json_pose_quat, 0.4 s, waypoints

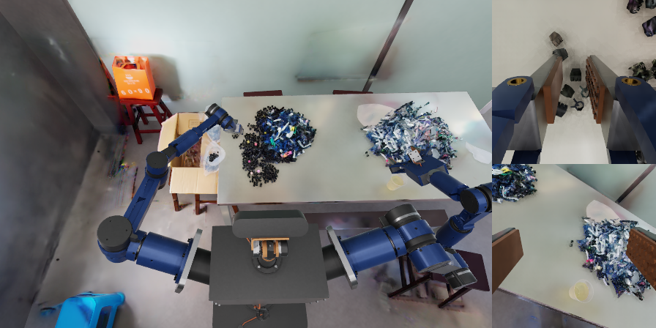R 321 -505 383, 80 -1 -60, 29 -87 40, 75. L 709 102 22, 49 -8 -86, -18 -98 -1, 19. Camera -177 42 1191, 50 1 -86, -1 -100 -2
{"right": {"position": [0.321, -0.505, 0.383], "rotation": [0.116, 0.866, 0.227, 0.430], "gripper": 0.075}, "left": {"position": [0.709, 0.102, 0.022], "rotation": [0.020, 0.962, -0.086, 0.259], "gripper": 0.019}}

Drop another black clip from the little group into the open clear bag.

{"right": {"position": [0.321, -0.505, 0.384]}, "left": {"position": [0.709, 0.104, 0.020], "rotation": [0.021, 0.962, -0.084, 0.257], "gripper": 0.021}}
